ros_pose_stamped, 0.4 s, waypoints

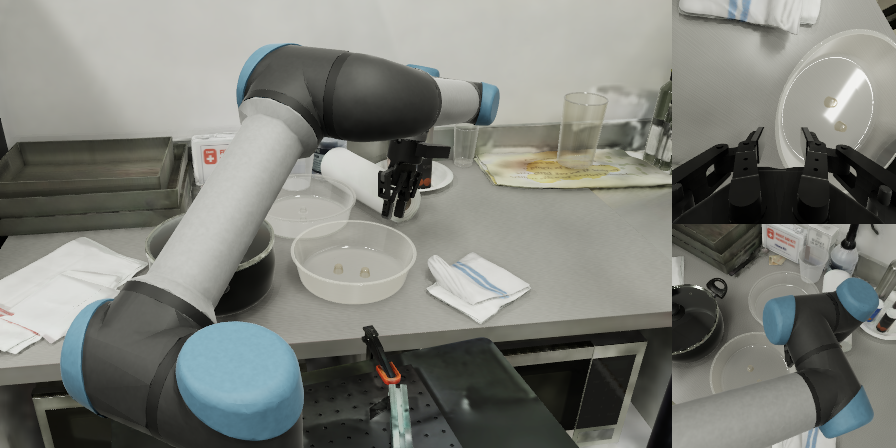R 742 -252 103, -24 19 -95, -68 67 30, 38. Camera -483 -68 734, 88 -4 -47, -5 -100 0
pose: {position: {x: 0.7423, y: -0.2519, z: 0.1031}, orientation: {x: 0.381, y: -0.912, z: -0.133, w: 0.075}}
gripper: {position: 0.0381}

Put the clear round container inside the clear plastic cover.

pose: {position: {x: 0.7874, y: -0.1374, z: 0.0925}, orientation: {x: 0.526, y: -0.851, z: -0.013, w: -0.006}}
gripper: {position: 0.0382}
